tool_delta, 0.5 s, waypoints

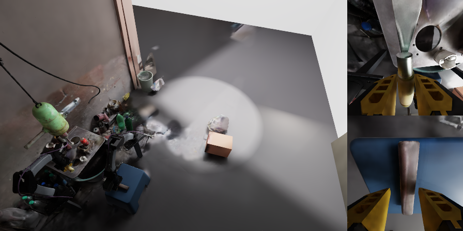R -470 1480 443, -1 100 -3, 32 4 95, 51. L -854 1325 534, 5 100 -2, 49 -1 87, 29. Camera 1418, 0 78 63, 100 0 0

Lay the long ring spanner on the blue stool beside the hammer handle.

R530535449505498497501 L468500486501503528471
